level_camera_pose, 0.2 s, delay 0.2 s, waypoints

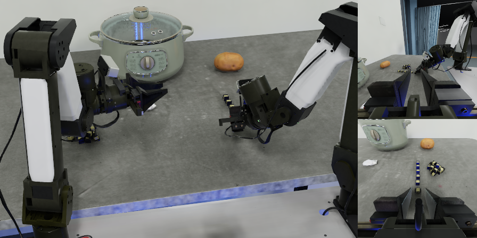R 161 719 1139, -19 56 81, 98 1 22, 32. L -42 589 1058, 92 0 39, 39 1 -92, 25. Camera 748, 0 53 85, 100 0 0
R540680535481556581598501522032 L490647515592500539539501408025

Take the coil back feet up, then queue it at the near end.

R542663528483556581598501521033 L489647515592500538538501408026
